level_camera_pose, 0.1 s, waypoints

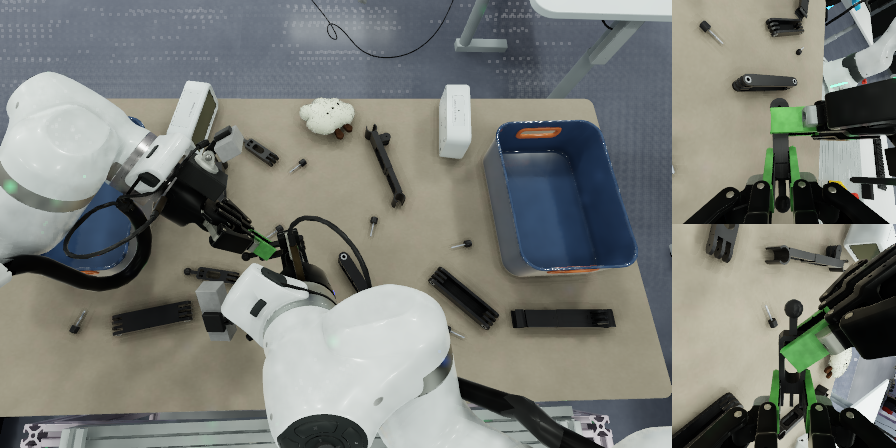R -50 597 171, -18 72 67, -18 -70 69, 22. L -92 594 168, 75 54 -37, 18 -71 -68, 14. Camera 717, 3 94 33, 100 -3 0
R488649293482572567482430569022 L477649292575554463518429432014

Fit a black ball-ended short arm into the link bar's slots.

R487649293481572567481430569039 L477649292575555463518429432000
